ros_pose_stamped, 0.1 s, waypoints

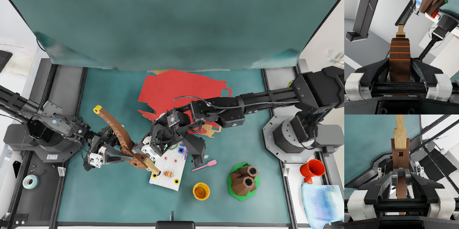R -109 90 279, -17 70 -69, -84 27 48, 33. L -120 128 237, -33 -94 -5, 84 -27 -47, 36. Camera -304 -1 906, 42 1 -91, 0 -100 -1
right_pose: {position: {x: -0.1088, y: 0.0899, z: 0.2786}, orientation: {x: -0.476, y: 0.787, z: 0.374, w: 0.119}}
right_gripper: {position: 0.0330}
left_pose: {position: {x: -0.1196, y: 0.1283, z: 0.2366}, orientation: {x: 0.471, y: 0.549, z: -0.644, w: 0.249}}
left_gripper: {position: 0.0356}

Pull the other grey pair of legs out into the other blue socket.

right_pose: {position: {x: -0.1045, y: 0.0660, z: 0.3027}, orientation: {x: -0.474, y: 0.787, z: 0.376, w: 0.118}}
right_gripper: {position: 0.0000}
left_pose: {position: {x: -0.1221, y: 0.1292, z: 0.2364}, orientation: {x: 0.477, y: 0.547, z: -0.642, w: 0.248}}
left_gripper: {position: 0.0000}
